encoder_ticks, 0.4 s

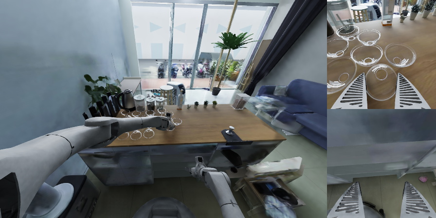R joints -68 1 0 -102 0 -54 -1, 436 -232 -193, 50 -1 -87, -2 -100 0, 119. L joints -12 19 90 -69 -94 19 37, 724 -35 21, 68 -20 -71, -29 -96 0, 85. Base. Camera 50 23 657, 84 1 -55, 2 -100 1
1274,2057,2053,886,2051,1434,2036,119,1917,2264,3071,1261,978,2263,2474,85,0,0,2048

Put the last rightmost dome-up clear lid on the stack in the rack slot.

1274,2057,2053,886,2051,1434,2036,119,1914,2276,3070,1238,973,2269,2486,86,0,0,2048
